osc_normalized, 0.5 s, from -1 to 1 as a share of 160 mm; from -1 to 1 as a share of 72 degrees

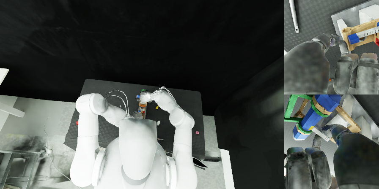R 530 15 112, 28 25 -93, -8 -96 -28, 9, tips -38 -88 191, -36 -102 191, -21 -77 97, -3 -80 91, 17 -87 79. L 339 27 113, 27 11 -96, 45 -90 2, 3, tips -39 94 187, -38 102 188, -20 80 100, 0 82 92, 19 85 84. Camera 52 -12 1242, 43 2 -90, 10 -99 2

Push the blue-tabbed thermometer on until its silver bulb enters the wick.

[0.000, 0.000, 0.000, 0.000, 0.000, 0.000, 1.00, 0.000, 0.000, 0.000, 0.000, 0.000, 0.000, 0.000, 0.000, 0.000, 0.000, 0.000, 0.000, 0.000, 0.000, 0.000, 0.025, 0.006, -0.012, 0.000, 0.001, 0.002, 0.93, 0.000, 0.000, 0.000, 0.000, 0.000, 0.000, 0.000, 0.000, 0.000, 0.000, 0.000, 0.000, 0.000, 0.000, 0.000]
